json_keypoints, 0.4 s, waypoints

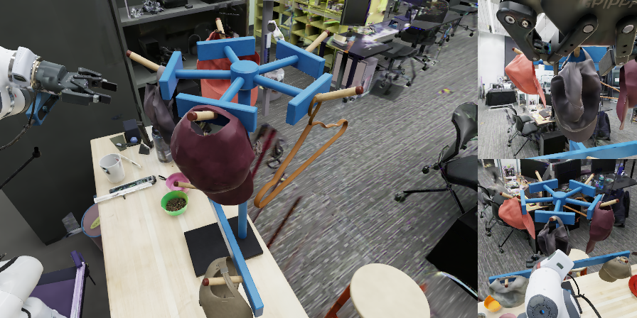R 448 181 658, 91 -20 -35, -21 -98 0, 64. Camera 552 -579 1039, 23 71 -67, 95 -31 0
{"arm": {"points": [338.0, 204.8, 700.2, 456.5, 221.6, 657.5, 438.7, 139.8, 657.8]}}

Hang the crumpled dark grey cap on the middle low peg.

{"arm": {"points": [433.0, 176.8, 673.4, 551.9, 194.7, 632.4, 533.8, 112.7, 630.1]}}
